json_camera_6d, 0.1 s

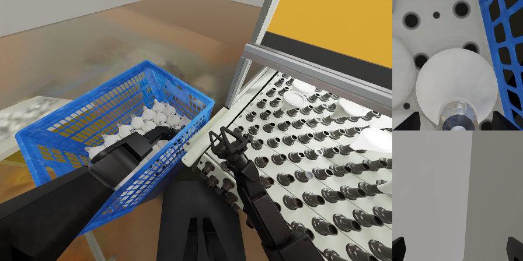R 71 6 372, -58 -81 -4, -28 16 95, 83. L -124 63 799, 29 29 91, 58 71 -40, 57. Base. Camera 587, 0 -49 -87
{"right": {"position": [0.071, 0.006, 0.372], "rotation": [0.764, -0.559, 0.323, -0.283, 0.160, 0.946], "gripper": 0.083}, "left": {"position": [-0.124, 0.063, 0.799], "rotation": [0.764, -0.644, -0.040, 0.577, 0.710, -0.404], "gripper": 0.057}, "base": [0.000, 0.000, 0.000]}

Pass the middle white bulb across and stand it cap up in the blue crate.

{"right": {"position": [0.071, 0.006, 0.372], "rotation": [0.763, -0.559, 0.323, -0.284, 0.159, 0.946], "gripper": 0.084}, "left": {"position": [-0.128, 0.066, 0.798], "rotation": [0.771, -0.636, -0.015, 0.577, 0.709, -0.405], "gripper": 0.058}, "base": [0.000, 0.000, 0.000]}
